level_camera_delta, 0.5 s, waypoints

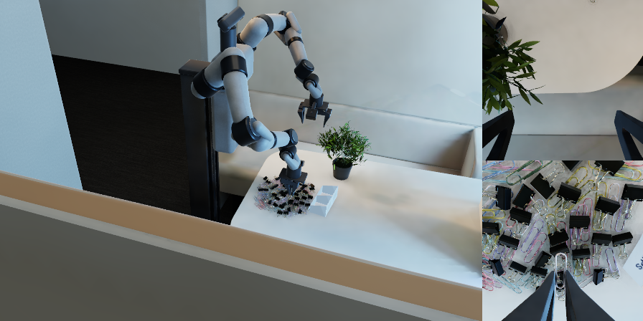R 201 1189 1508, -2 100 0, 94 2 -33, 9. L 310 1024 1786, -1 100 3, -95 -2 31, 89. Base. Camera 1248, 0 56 83, 100 0 0

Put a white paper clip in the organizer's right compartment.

R562495472499475499498 L500500500 B500500500
